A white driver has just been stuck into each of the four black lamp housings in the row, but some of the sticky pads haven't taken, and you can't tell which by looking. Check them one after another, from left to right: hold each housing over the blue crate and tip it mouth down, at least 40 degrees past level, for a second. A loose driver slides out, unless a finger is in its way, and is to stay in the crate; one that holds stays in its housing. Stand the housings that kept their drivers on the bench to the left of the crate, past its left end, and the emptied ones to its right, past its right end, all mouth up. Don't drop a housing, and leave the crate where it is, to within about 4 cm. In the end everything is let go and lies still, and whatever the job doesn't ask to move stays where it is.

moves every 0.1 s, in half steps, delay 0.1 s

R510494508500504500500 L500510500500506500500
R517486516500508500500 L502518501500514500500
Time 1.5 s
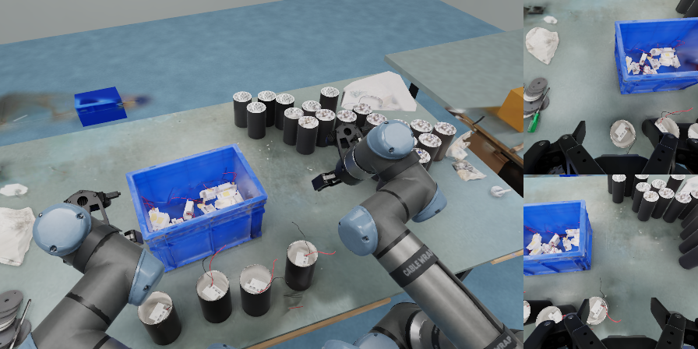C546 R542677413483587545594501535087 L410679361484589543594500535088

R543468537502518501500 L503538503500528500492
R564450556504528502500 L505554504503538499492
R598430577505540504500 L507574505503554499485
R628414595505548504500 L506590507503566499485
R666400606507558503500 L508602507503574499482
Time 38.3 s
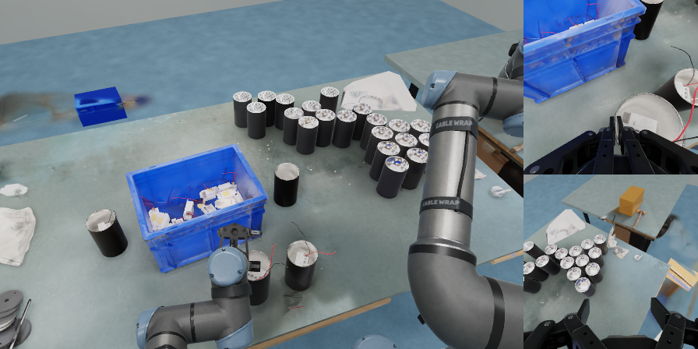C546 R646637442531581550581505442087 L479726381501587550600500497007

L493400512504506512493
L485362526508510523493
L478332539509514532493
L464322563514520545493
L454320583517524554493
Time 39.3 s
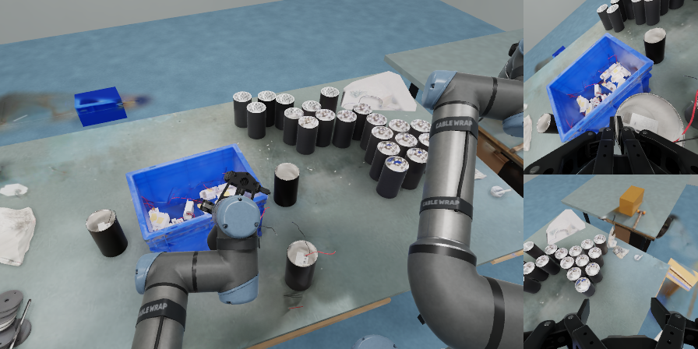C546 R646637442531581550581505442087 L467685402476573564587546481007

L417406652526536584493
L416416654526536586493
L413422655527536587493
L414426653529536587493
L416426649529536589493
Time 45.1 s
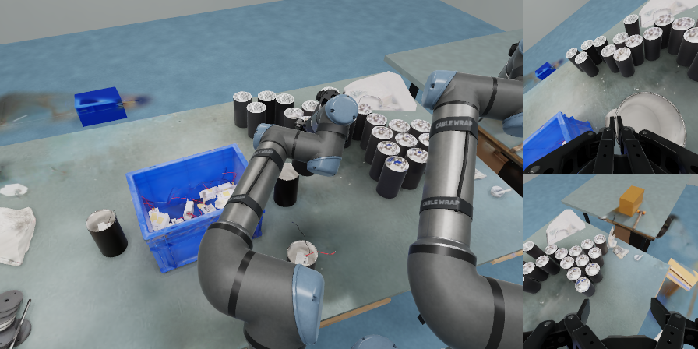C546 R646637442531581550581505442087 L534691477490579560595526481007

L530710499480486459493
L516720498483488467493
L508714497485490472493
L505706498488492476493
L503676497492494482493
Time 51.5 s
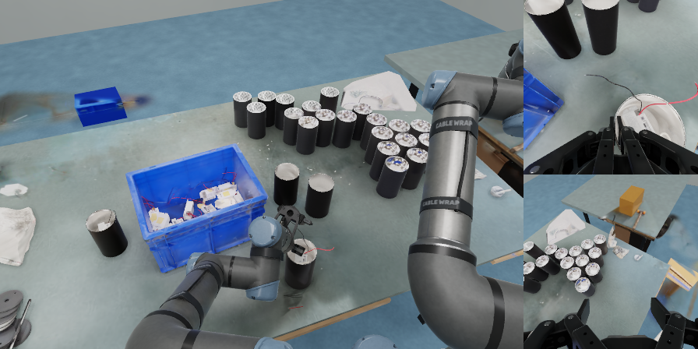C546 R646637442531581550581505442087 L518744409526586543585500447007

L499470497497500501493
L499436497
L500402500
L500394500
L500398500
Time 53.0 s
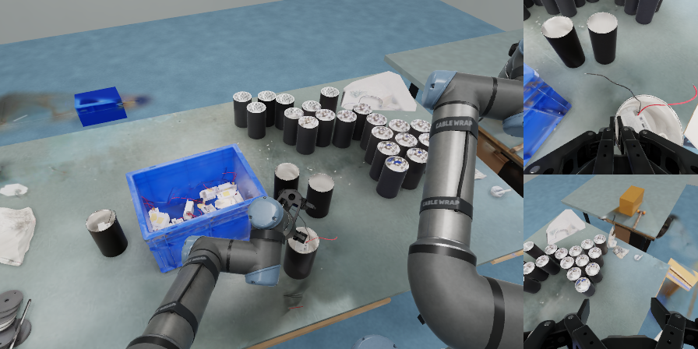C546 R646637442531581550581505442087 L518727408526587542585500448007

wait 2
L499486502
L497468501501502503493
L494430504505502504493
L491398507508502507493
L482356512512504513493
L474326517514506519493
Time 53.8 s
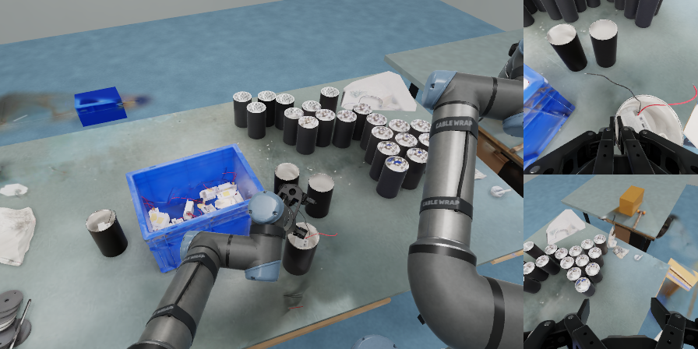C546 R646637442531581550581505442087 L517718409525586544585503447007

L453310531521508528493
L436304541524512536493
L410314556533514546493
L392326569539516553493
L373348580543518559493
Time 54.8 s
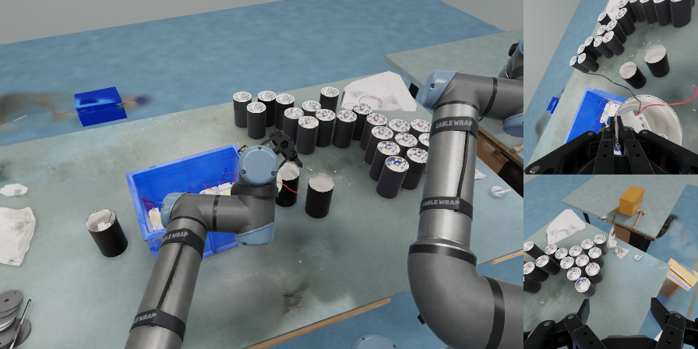C546 R646637442531581550581505442087 L487671430494567574558563448007

L336442606554522574494
L337446604553522576494
L340448601555522576494
L345448599556522579494
L354448594560522581494
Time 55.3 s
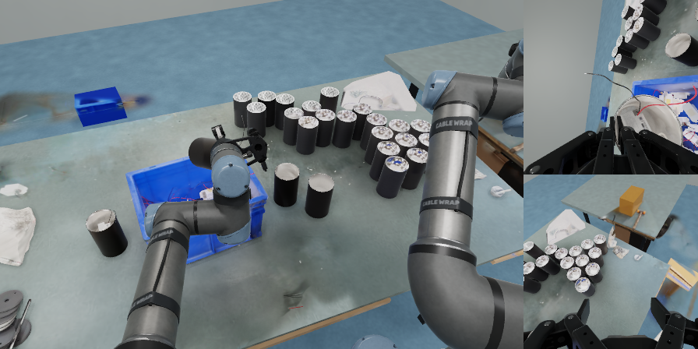C546 R646637442531581550581505442087 L463662446483538591523591466007

L361446588561524583494
L373446578563524584494
L383446571564524586494
L401444559566524587494
L415444550568526588494
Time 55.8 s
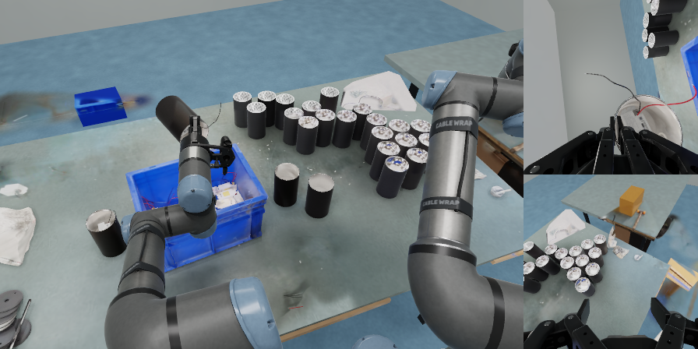C546 R646637442531581550581505442087 L443653459487499599479598498007

L437446537568526588494
L455448527570526589494
L469454518564524582494
L478460511560522576494
L485472505548518563494
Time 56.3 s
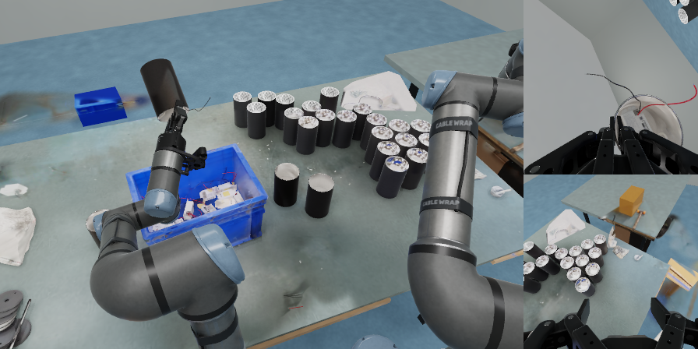C546 R646637442531581550581505442087 L435644464509463593442574535007

L490480504538514550494
L493490501525508534494
L495496502516506519494
L496500500507502509494
L497502501
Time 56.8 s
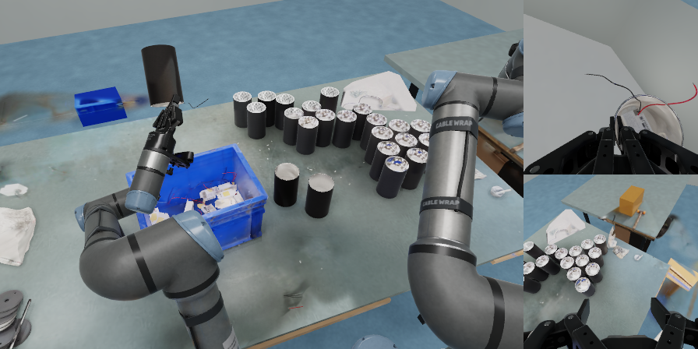C546 R646637442531581550581505442087 L435641465523452585431553549007

L497504501
L497504501
L497504501
L497504501
hold
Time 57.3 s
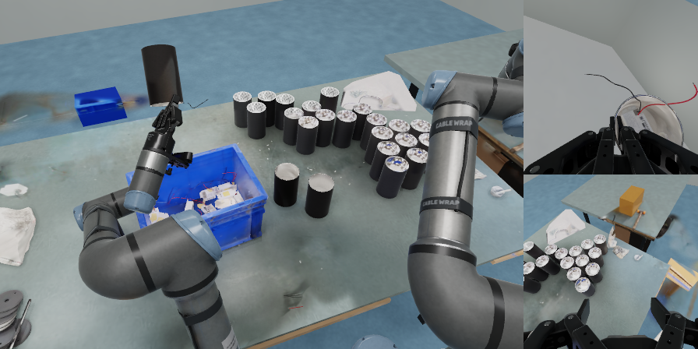C546 R646637442531581550581505442087 L434641465523452585431553549007

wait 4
L492502493496498494494
L484506487494496487494
L463514470486490471494
L447518455481486456494
L426528438473480439494
L410536425465476426494
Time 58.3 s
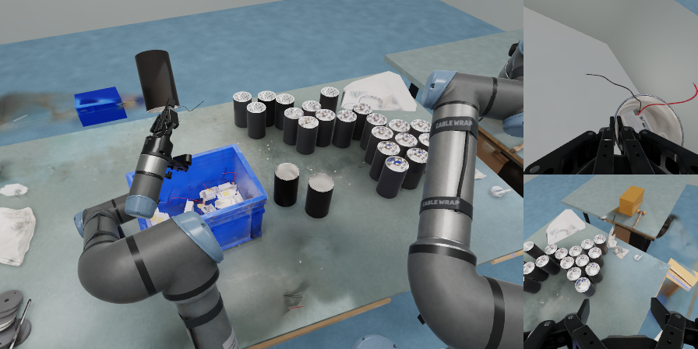C546 R646637442531581550581505442087 L429644461513455588437565542007

L399544414461472415494
L391548406460470408494
L388552403459470405494
L387554400457468405494
L387556400457468405494
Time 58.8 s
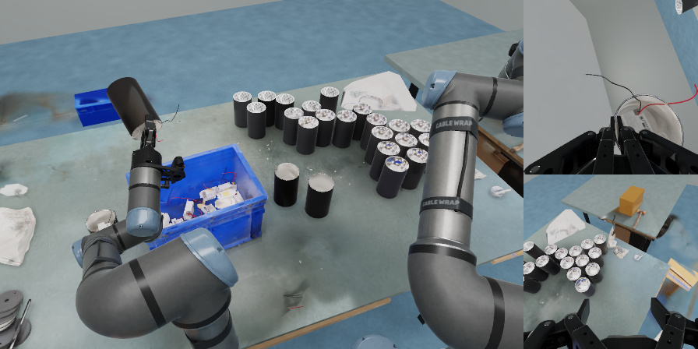C546 R646637442531581550581505442087 L413651449484476596469593518007

L388556398456468402494
L389558397456468402494
L391558397456468402494
L391562395456468402494
L393562396456468402494
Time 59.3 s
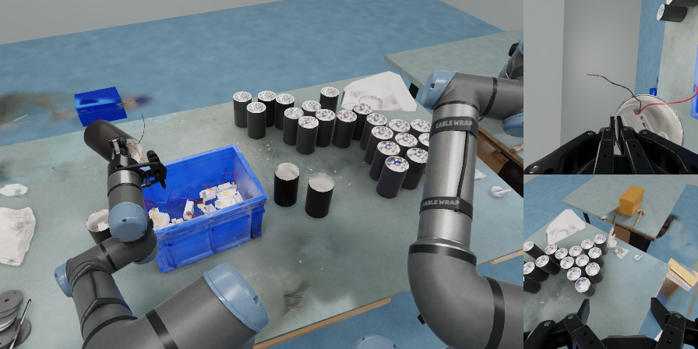C546 R646637442531581550581505442087 L396659434465513593519598493007

L395566397456468402494
L397566398457468403494
L401572399457468405494
L402578400457468405494
L406588401457468405494
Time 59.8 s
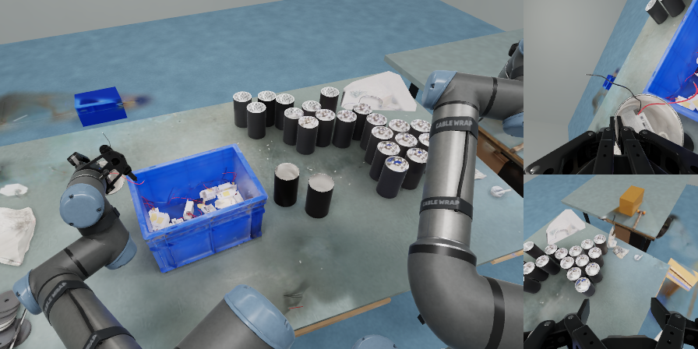C546 R646637442531581550581505442087 L379671420467552579566573480007

L410596403459468405494
L418620410460470408494
L423642419460472413494
L445670439467476426494
L463692457473480439494
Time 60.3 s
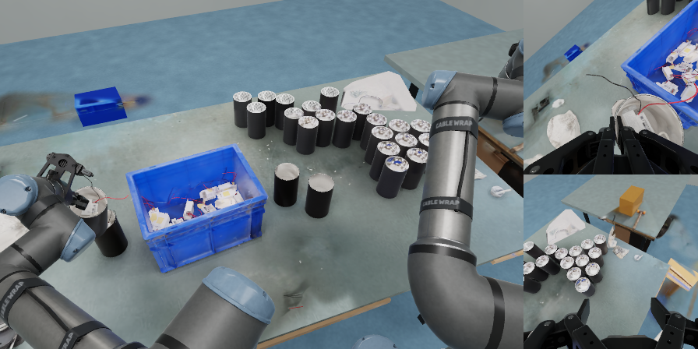C546 R646637442531581550581505442087 L366689406488579560594530481007

L480710475478484452494
L491722485483488461494
L499722493485490468494
L502716496487490473494
L503686497491494479494
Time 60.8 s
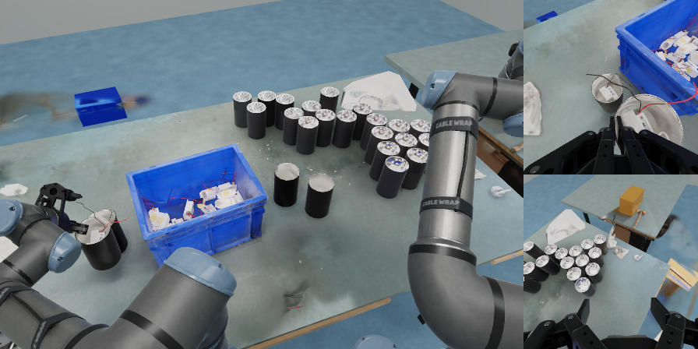C546 R646637442531581550581505442087 L363721403502586552599506486007

L503660497494496487494
L503622499497498492494
L503594499
L502560501
L502536501
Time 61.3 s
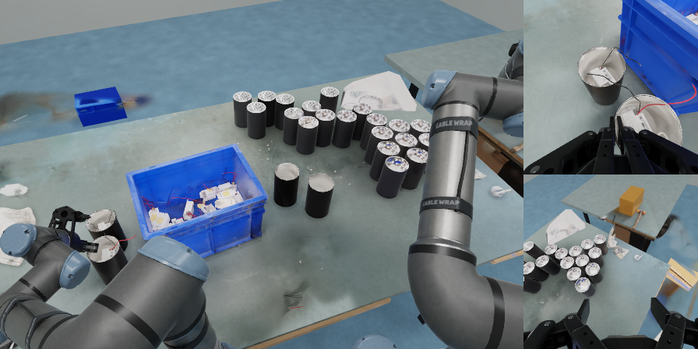C546 R646637442531581550581505442087 L363741403506587549599500488007

L502518501
L502510501
L502504501
L502504501
hold
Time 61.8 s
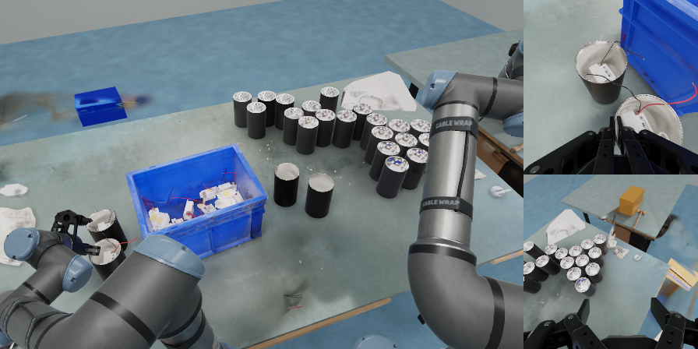C546 R646637442531581550581505442087 L363743403506587550599500488007

hold
hold
L503500499500500500530
L503500499500500500530
L503500499500500500530
L503500499500500500530
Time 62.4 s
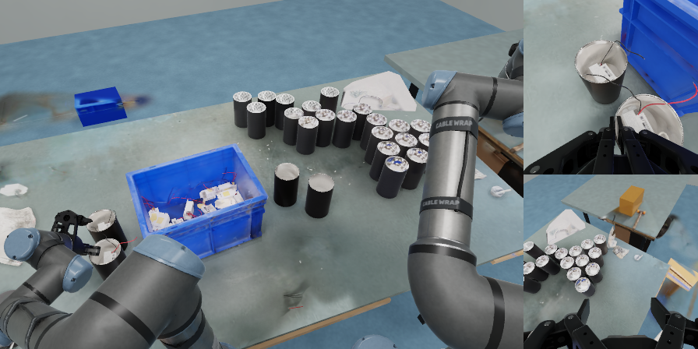C546 R646637442531581550581505442087 L363744403506587550599500488013

L500482500500500500524
L500468500500500500508
L501434498
L499404497
L496374477500500500523
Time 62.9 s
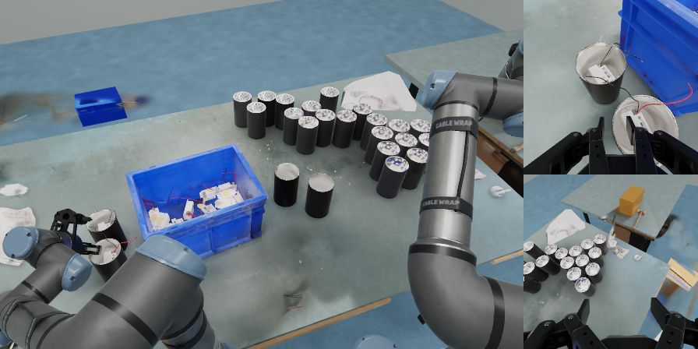C546 R646637442531581550581505442087 L363739403506587549599500488036

L493352458500500500523
L492350441500500500540
L492356430500500500540
L492382434502500501540
L495404442502500501529
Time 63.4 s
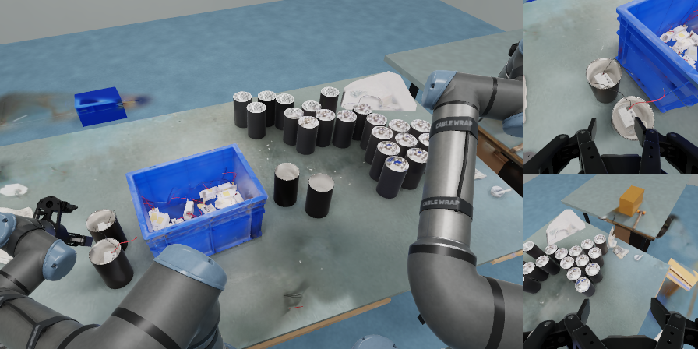C546 R646637442531581550581505442087 L362719396506587549599500488067

L497436460502500501520
L497458475500500500511
L499476487500500500507
L499486493
L499492497
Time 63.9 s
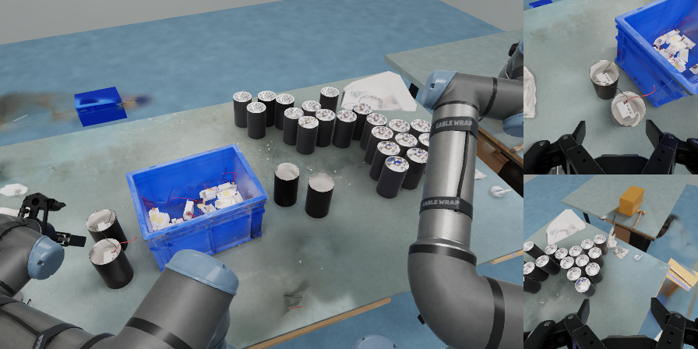C546 R646637442531581550581505442087 L362712391506587550599500488088

L498494499
L498496499
hold
hold
hold
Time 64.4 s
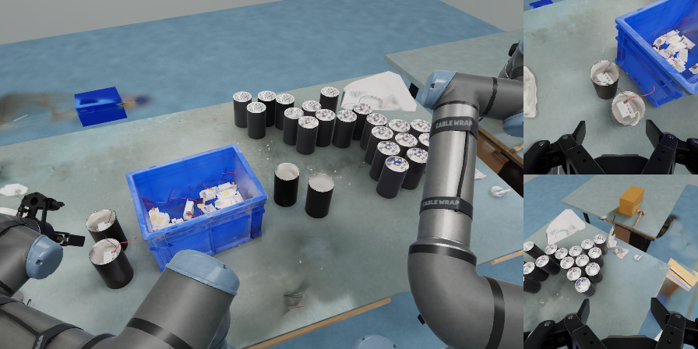C546 R646637442531581550581505442087 L362711390506587550599500488088

hold
hold
hold
hold
hold
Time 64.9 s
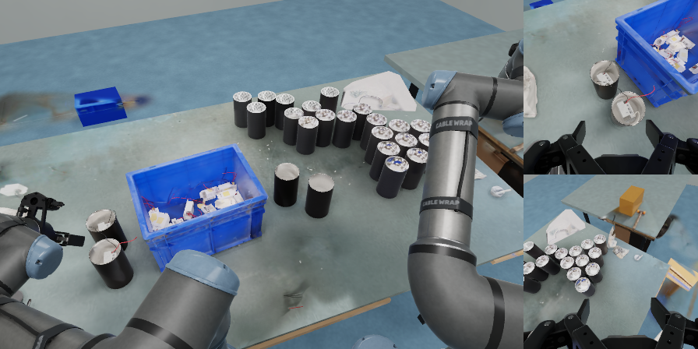C546 R646637442531581550581505442087 L362711390506587550599500488088

hold
hold
hold
hold
hold
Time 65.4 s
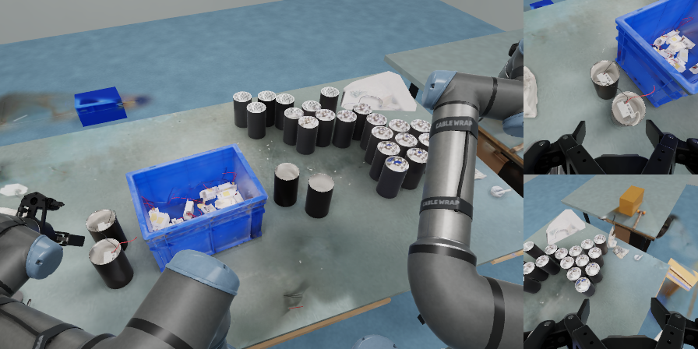C546 R646637442531581550581505442087 L362711391506587550599500488088

done
